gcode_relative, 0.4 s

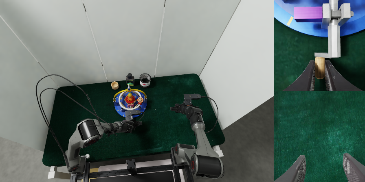R 260 -345 182, 57 -4 -82, -7 -100 0, 51. L 235 -9 30, 43 0 -90, 1 -100 0, 12. Camera -141 -42 1051, 53 -3 -85, -8 -100 -1

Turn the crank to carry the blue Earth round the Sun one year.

T1 G91 G1 X0.0 Y0.0 Z0.0 A0.0 B0.0 C0.0 S52.0
T2 G91 G1 X0.0 Y-0.1 Z-0.2 A0.0 B0.0 C0.0 S6.4
